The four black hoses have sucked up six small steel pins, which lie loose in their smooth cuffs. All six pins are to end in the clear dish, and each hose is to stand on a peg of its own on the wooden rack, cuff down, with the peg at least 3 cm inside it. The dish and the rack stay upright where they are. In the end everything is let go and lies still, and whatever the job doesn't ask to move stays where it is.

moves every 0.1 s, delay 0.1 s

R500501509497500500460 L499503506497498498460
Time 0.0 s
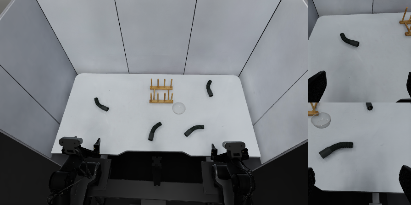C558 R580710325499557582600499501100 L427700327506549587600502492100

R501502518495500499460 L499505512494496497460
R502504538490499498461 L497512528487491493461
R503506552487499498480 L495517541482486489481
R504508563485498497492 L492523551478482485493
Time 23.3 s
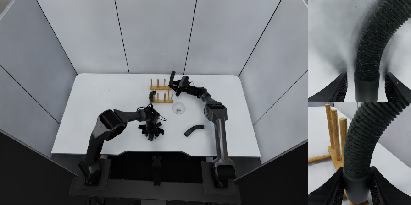C558 R526753445412517545545495589028 L495765355497599490597501477046

R501499502
R501499502
R501499502
R501499502
R501499502
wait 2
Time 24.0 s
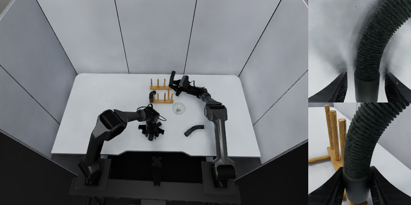C558 R526752445412517545545495589028 L495765355497599490597501477046

hold
hold
R500501500500500499519
R500500500500500500519
R508497496498502499513
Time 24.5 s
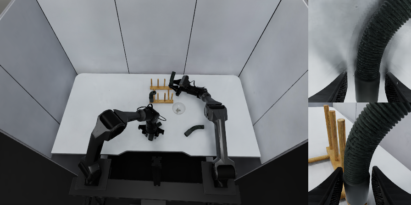C558 R526752446412517545545495589039 L495765355497599490597501477046

R516493492497504499500
R525490488491512498500
R531486486488518497500
R530491484483525496500
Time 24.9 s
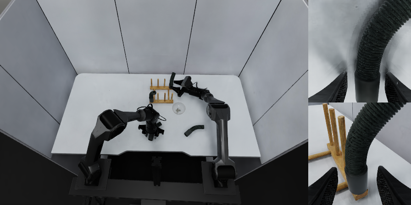C558 R531751443416521551552500586046 L495765355497599490597501477046

R527497483481528496500
R522503480479530495500
R517506477478530495500
R513507473478530495500
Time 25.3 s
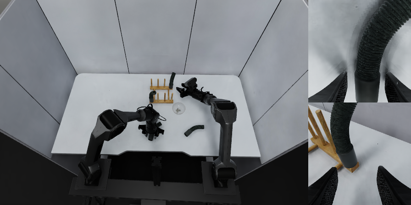C558 R541750437438538568577513563046 L495765355497599490597501477046

R513508470477530495500
R514507466476530496500
R514507463475529496500
R514506459474527498500
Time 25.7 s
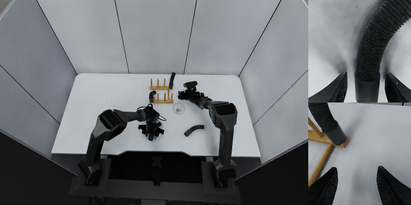C558 R546753428465560572594520528046 L495765355497599490597501477046

R513505456472526499500
R512504453469524501500
R512503450467522503500
R510502448466519506500
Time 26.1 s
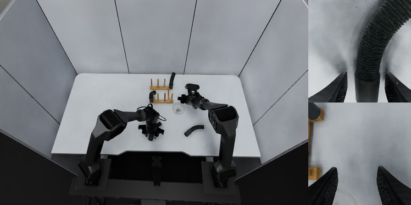C558 R550755415486581557597522492046 L495765355497599490597501477046

R508499448467516508500
R507498448467515510500
R507497448467515511500
R504497446467514513500
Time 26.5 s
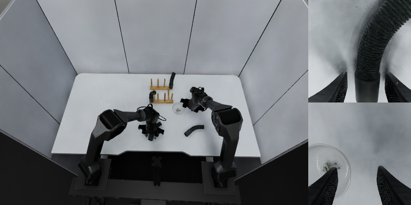C558 R553755398486596526590523463046 L495765355497599490597501477046

R503497445467513513500
R501496444467513514500
R499496443466513514500
R498496444467512514500
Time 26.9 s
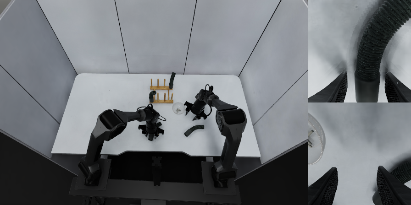C558 R554755382472596495578520441046 L495765355497599490597501477046

R498497445468511513500
R498499456475508510500
R498501466480506507500
R499501478488503503500
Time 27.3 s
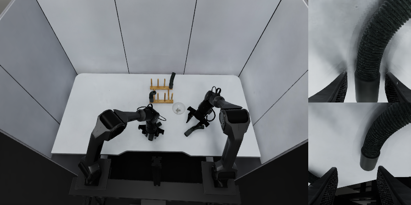C558 R553753368457586473568512428046 L495765355497599490597501477046

R500502486492502501500
R500502490495501500500
R501502492496500500500
R501502492496500500500
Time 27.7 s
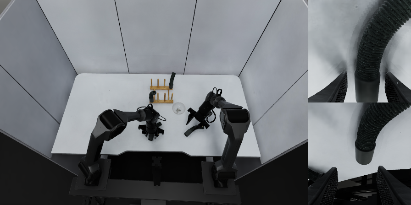C558 R552753365454583470567510426046 L495765355497599490597501477046

R501503491496500500500
R501502493496500499500
R500502495
R500501498
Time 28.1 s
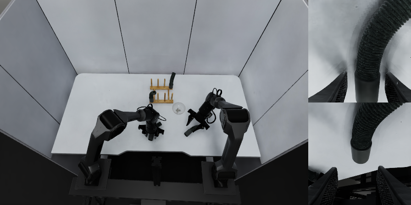C558 R552753364454582467567508426046 L495765355497599490597501477046

hold
hold
hold
R499508499499500499500
R498515498497500498500
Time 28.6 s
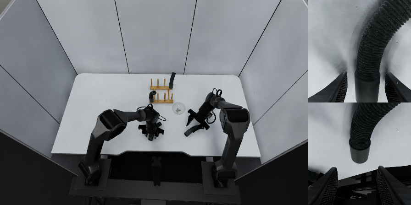C558 R552753363454582466566506425046 L495765355497599490597501477046

R497523498496500497500
R496528498496500497500
R497525500498500497500
R498519501
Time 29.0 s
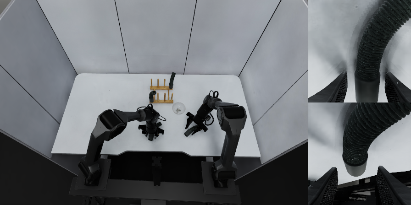C558 R551760361456581461566500425046 L495765355497599490597501477046

R499511503
R499505503
R500503502
R500502502
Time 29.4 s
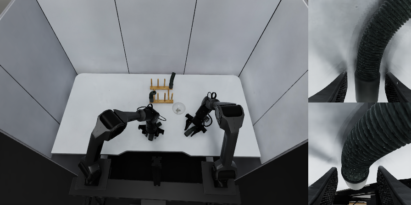C558 R551764361457581460566499425046 L495765355497599490597501477046

R500502502
R500502502
R500501502
hold
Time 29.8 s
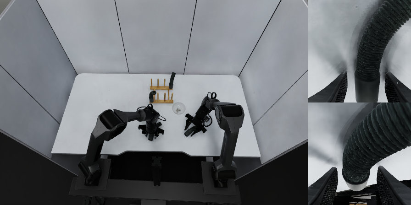C558 R551764362457581461566499425046 L495765355497599490597501477046

hold
hold
R500500500499500500474
R500500500499500500474
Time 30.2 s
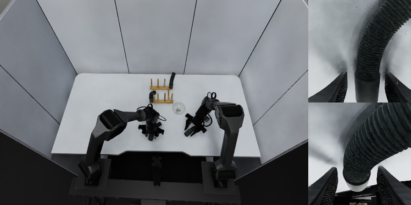C558 R551764362457582461566499425040 L495765355497599490597501477046

R500499500499500500485
R500499500500500500492
R500494501502502503492
R499488501504504506492
R497482511507506510490
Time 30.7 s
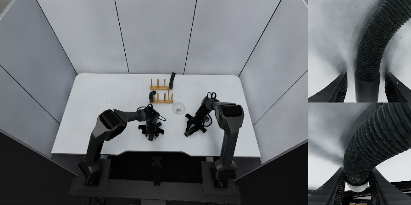C558 R551764361456581461566500425028 L495765355497599490597501477046

R495477524510508512490
R492474546514509513490
R490471564516509514490
R488472576518508513490
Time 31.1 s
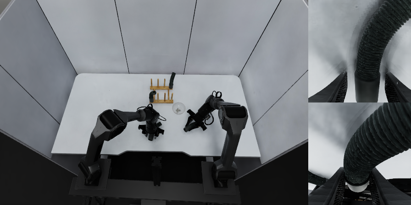C558 R550759370445579474559515421028 L495765355497599490597501477046

R488477579517507512490
R489485572517505508490
R491491566517503505490
R494495549515501501490
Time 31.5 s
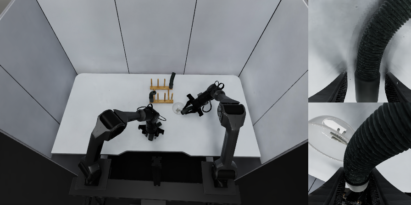C558 R547753395436576493551536422028 L495765355497599490597501477046

R495498536514500499490
R497498520509500499490
R497497511506500500490
R498496507504500500490
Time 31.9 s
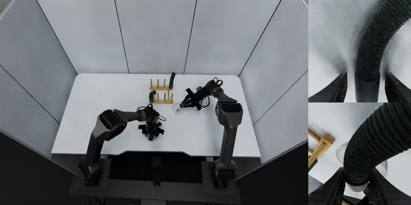C558 R546754405437577501552543426028 L495765355497599490597501477046

R499496506503500500490
R499496506503500500490
R499496506
R500496504
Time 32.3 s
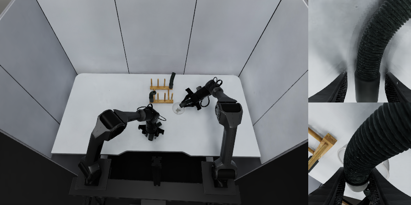C558 R546754405437578502552544427028 L495765355497599490597501477046

R500497503
R500498502
R500498501
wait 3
R499499500505498497490
R498500500509496494490
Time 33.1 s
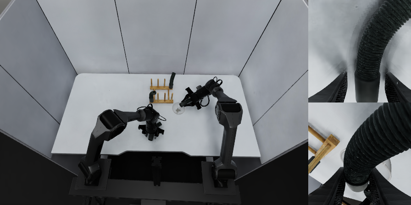C558 R546753406437578503552545428028 L495765355497599490597501477046

R497502500515493489490
R498504499518490485490
R498503498521489483490
R499502499522489483490
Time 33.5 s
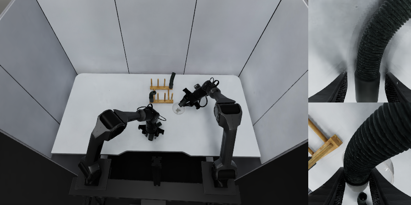C558 R544753407445583511562549439028 L495765355497599490597501477046

R500500499522489483490
R500499500522488483490
R500496499523488483490
R499495498523487483490
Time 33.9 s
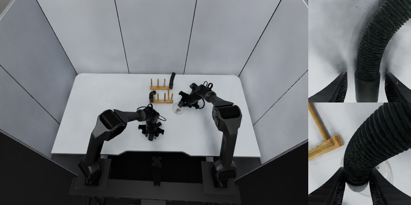C558 R543753406458587526578549460028 L495765355497599490597501477046

R498488498525486483490
R498482498527485483490
R497471499530484483490
R496463500532483483490
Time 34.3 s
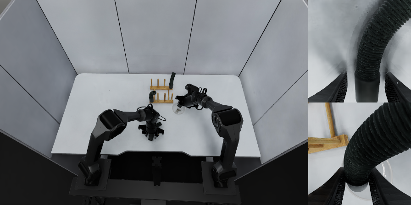C558 R541748405469585543590541485028 L495765355497599490597501477046

R492460505533481484490
R488461510533481485490
R484466515533480486490
R482469518534480487490
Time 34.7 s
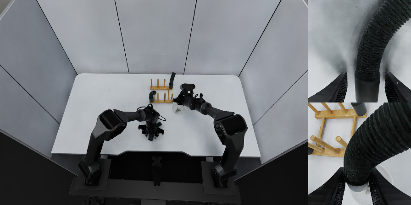C558 R537736407471571564596524516028 L495765355497599490597501477046

R479476521533480488490
R476482523531480489490
R478494520523484491490
R482501515517487493490
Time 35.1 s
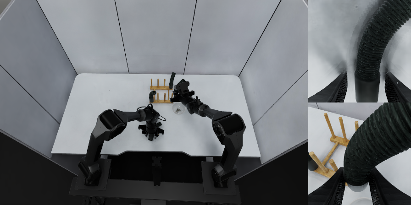C558 R531729413464551578591501541028 L495765355497599490597501477046

R488501510510492496490
R493499505506496498490
R497499503503498499490
R498499502
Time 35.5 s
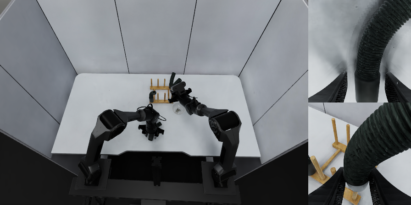C558 R528729416460545580587492548028 L495765355497599490597501477046

R498500502
R498500502
R498500501
hold
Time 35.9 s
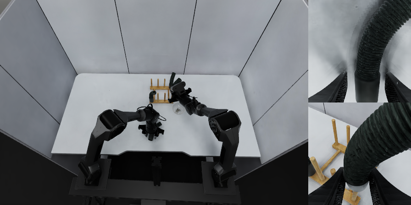C558 R527729416460544580587492548028 L495765355497599490597501477046

hold
hold
R500505500
R501509499498500499490
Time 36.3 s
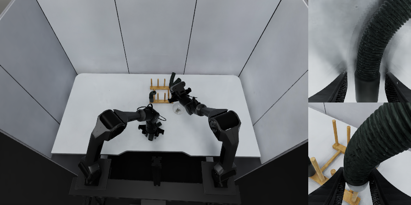C558 R527729417459544580587492549028 L495765355497599490597501477046

R501514499497500499490
R501517500496500499490
R501522501495501498490
R501525503495501498490
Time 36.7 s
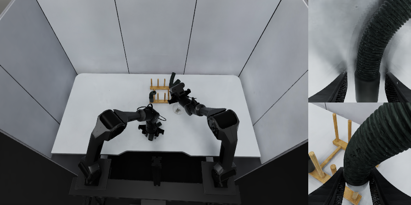C558 R527733417459546579586491550028 L495765355497599490597501477046

R501530504494501498490
R501535504493501498490
R502536502493501498490
R503534501493502498490
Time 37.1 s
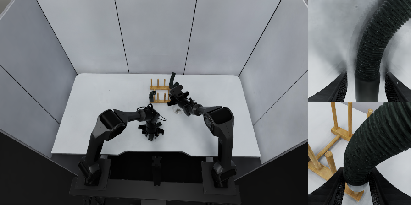C558 R526743417460552576586492550028 L495765355497599490597501477046

R504526500494502498490
R504519501496502499490
R504511500497501500490
R504506500
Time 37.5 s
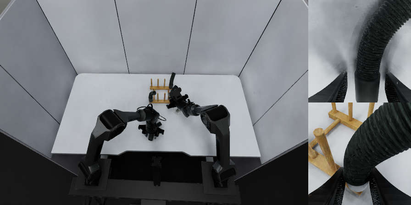C558 R526751417461556573586493551028 L495765355497599490597501477046

R504502501
R504501501
R504501501
R503501500
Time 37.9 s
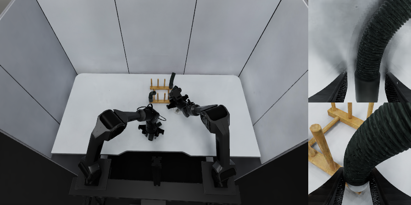C558 R527752417461557573586494550028 L495765355497599490597501477046

R502501500
hold
hold
hold
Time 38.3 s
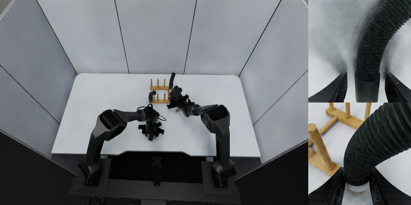C558 R527752418462557573587494550028 L495765355497599490597501477046

hold
hold
hold
R500500500500500500519
R500499500500500500519
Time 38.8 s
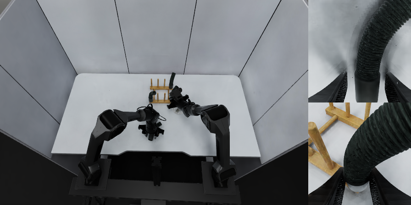C558 R527752417462557573587494550031 L495765355497599490597501477046

R503493494501501500513
R506487488
R513480482501503500500
R517475479501504501500
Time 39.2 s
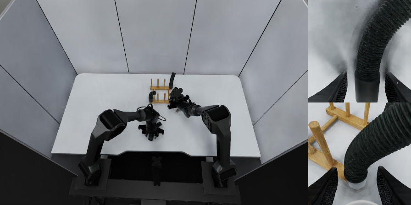C558 R529751415463557573587494549046 L495765355497599490597501477046

R533473475501506500500
R548474473501508499500
R561475472501510499500
R566476472502511498500
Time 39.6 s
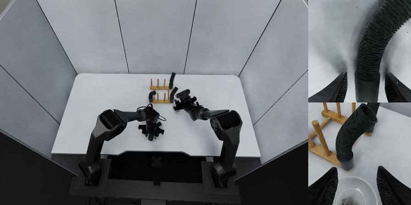C558 R539741408468556576590494543046 L495765355497599490597501477046

R562478474502511498500
R556481475503510498500
R542487480502508498500
R530491484501505498500
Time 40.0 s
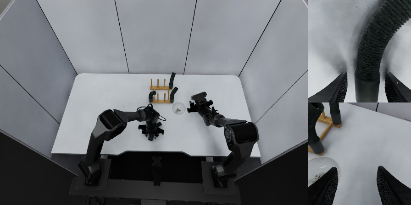C558 R560734399479554581595491531046 L495765355497599490597501477046

R515495491
R506499494
R502501496
R501501496
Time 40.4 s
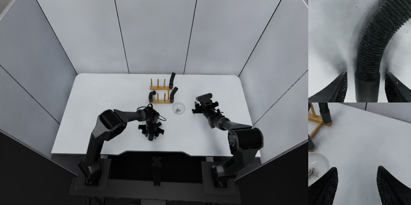C558 R565732397482554582596490528046 L495765355497599490597501477046

R501501496
R500501496
R500501497
hold
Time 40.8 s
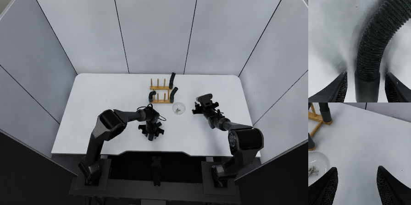C558 R565732396482554582596490528046 L495765355497599490597501477046

hold
hold
hold
L500500500500499500473
L500500500500499500473
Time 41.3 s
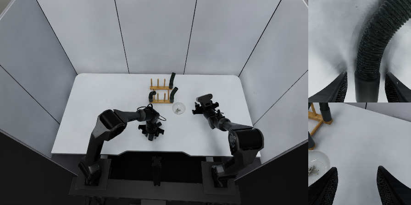C558 R565732396482554582596490528046 L495765355497599490597501477040

R501493493501501501500 L500500500500500500486
R502487486502502501500 L500500500500500500492
R507482481503503501500 L500496500500505502492
R512480479504504501500 L500492500500511504492
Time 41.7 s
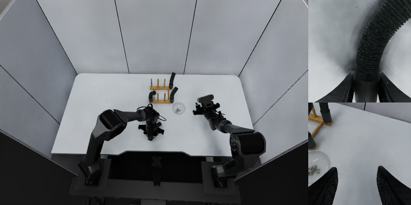C558 R566729393483553583596490526046 L495765355497599490597501477028

R529478477506509500500 L502486504502522508490
R546477475508513499500 L504481506503531512490
R561476474509518497500 L508483512506536514490
R567476473510520496500 L510488517507538515490
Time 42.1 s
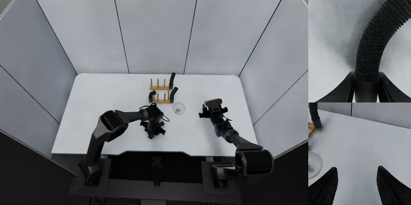C558 R576721385492546588598489514046 L496760357489599494590508457028

R563478476509519494500 L515493523509538515490
R557480478508518494500 L518495528510538514490
R542484484506513495500 L524496532512538513490
R530488488505509496500 L528496535514537513490
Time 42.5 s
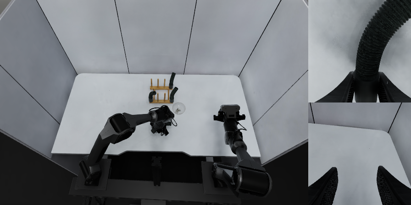C558 R596714376515538591598484491046 L501758365477597512563524426028

R515493494503505497500 L535494538516536512490
R506495498502502499500 L541491541517536511490
R502496501 L548487543518536510490
R502497501 L553484545519535509490
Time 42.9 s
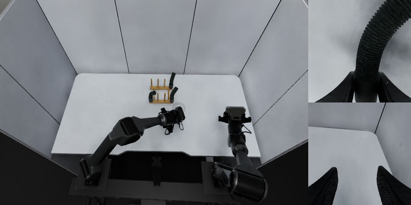C558 R601713374521535591597482485046 L513757377477590537527542413028

R502497501 L558484545520535507490
R501497501 L561484545521535505490
R500497502 L559490540519531499490
R500498502 L557495535516528493490
